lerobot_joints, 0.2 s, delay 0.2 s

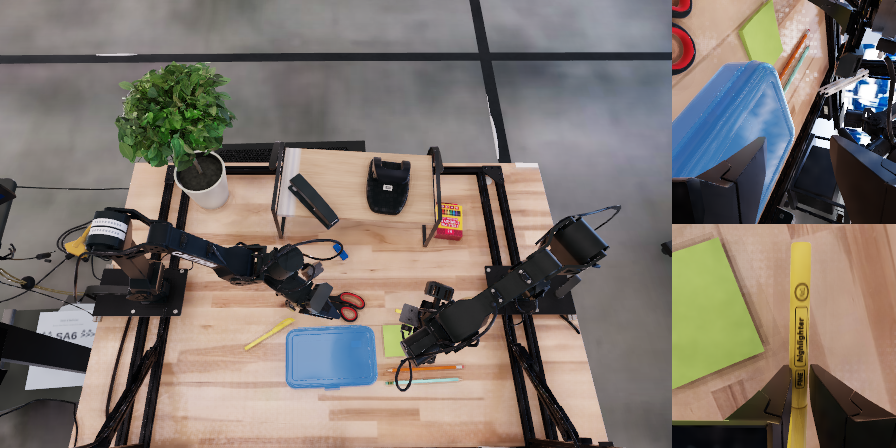R joints 30 97 54 -50 20 48, -78 -203 53, 32 13 -94, 91 -32 26, 8. L joints -1 99 46 23 25 -76, -87 12 126, -44 -77 -46, -23 -40 89, 32. Camera -291 14 1051, 42 -1 -91, -1 -100 1
{"right_j1.pos": 30.4, "right_j2.pos": 96.6, "right_j3.pos": 54.0, "right_j4.pos": -49.8, "right_j5.pos": 19.8, "right_j6.pos": 47.6, "right_grip.pos": 10, "left_j1.pos": -0.5, "left_j2.pos": 98.7, "left_j3.pos": 45.6, "left_j4.pos": 22.7, "left_j5.pos": 25.1, "left_j6.pos": -76.1, "left_grip.pos": 41}

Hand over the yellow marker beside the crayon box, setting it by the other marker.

{"right_j1.pos": 31.8, "right_j2.pos": 99.8, "right_j3.pos": 58.0, "right_j4.pos": -50.1, "right_j5.pos": 27.3, "right_j6.pos": 38.9, "right_grip.pos": 0, "left_j1.pos": -0.5, "left_j2.pos": 98.7, "left_j3.pos": 45.6, "left_j4.pos": 22.7, "left_j5.pos": 25.1, "left_j6.pos": -76.0, "left_grip.pos": 40}
